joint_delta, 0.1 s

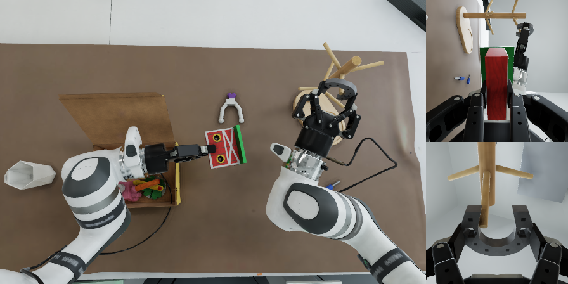R joints 35 4 -13 -133 -132 109 -33, 664 -303 276, 90 -38 20, 40 92 -3, 72. L joints -12 9 -14 -127 -110 116 51, 528 -6 190, 18 -98 -7, 2 -6 100, 28. Camera 462 0 751, 15 -2 -99, 1 -100 2

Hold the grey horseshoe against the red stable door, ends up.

R523433525447572475463460 L500500500500500500500472
